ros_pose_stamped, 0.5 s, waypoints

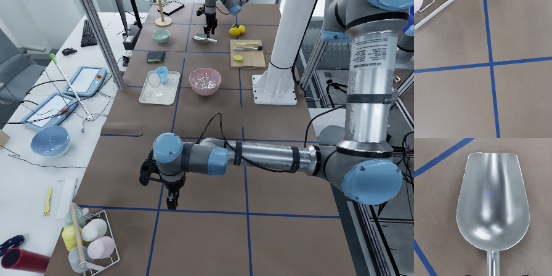R 412 -498 81, 0 0 -100, -55 -84 0, 59. L 494 806 232, 3 1 -100, -8 -100 -1, 88. Camera 366 1113 1017, 3 -58 -82, -100 -4 -1
right_pose: {position: {x: 0.4119, y: -0.4978, z: 0.0807}, orientation: {x: 0.958, y: -0.286, z: 0.000, w: 0.002}}
right_gripper: {position: 0.0591}
left_pose: {position: {x: 0.4938, y: 0.8061, z: 0.2317}, orientation: {x: -0.999, y: 0.041, z: -0.014, w: 0.005}}
left_gripper: {position: 0.0876}

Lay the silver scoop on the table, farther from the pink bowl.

right_pose: {position: {x: 0.4117, y: -0.4970, z: 0.0351}, orientation: {x: 0.959, y: -0.283, z: 0.000, w: 0.002}}
right_gripper: {position: 0.0381}
